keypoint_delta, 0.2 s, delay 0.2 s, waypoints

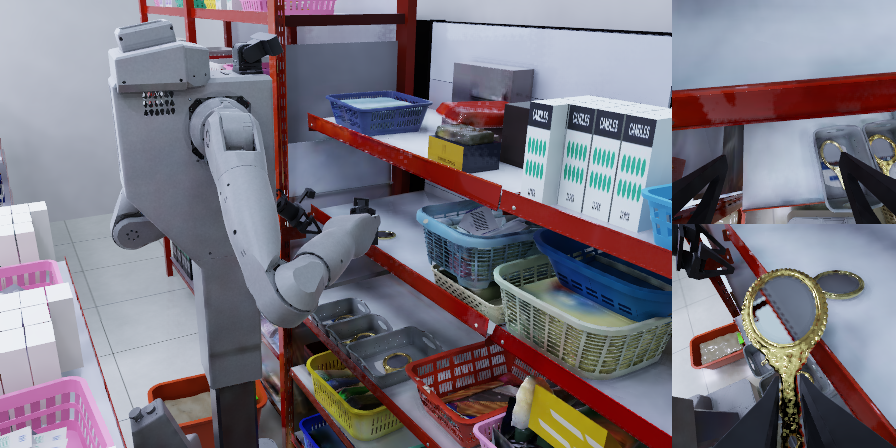R 65 664 1686, -2 57 82, 100 6 -1, 17. L -77 741 1999, 72 62 30, 37 1 -93, 89. Camera 1050, 0 34 94, 100 0 0

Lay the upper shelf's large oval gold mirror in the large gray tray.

R474522461518502499484500499
